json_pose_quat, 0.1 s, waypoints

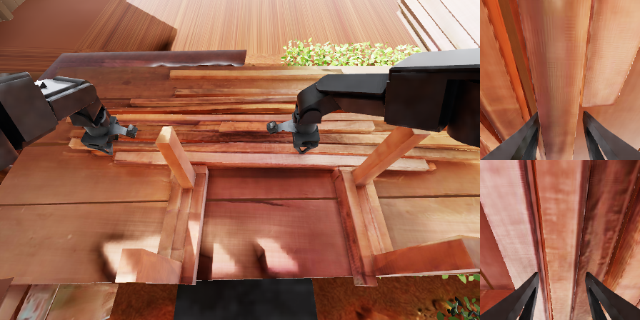R 601 -163 67, 0 -12 -99, 100 -3 0, 51. L 601 443 46, -1 11 -99, -100 3 1, 46. Base. Camera 219 27 618, 50 0 -86, 1 -100 0
{"right": {"position": [0.601, -0.163, 0.067], "rotation": [0.045, 0.715, 0.696, -0.043], "gripper": 0.051}, "left": {"position": [0.601, 0.443, 0.046], "rotation": [0.035, -0.697, 0.715, 0.042], "gripper": 0.046}, "base": [0.000, 0.000, 0.000]}

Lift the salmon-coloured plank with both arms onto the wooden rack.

{"right": {"position": [0.601, -0.162, 0.067], "rotation": [0.046, 0.714, 0.697, -0.037], "gripper": 0.052}, "left": {"position": [0.602, 0.442, 0.047], "rotation": [0.035, -0.696, 0.716, 0.044], "gripper": 0.001}}
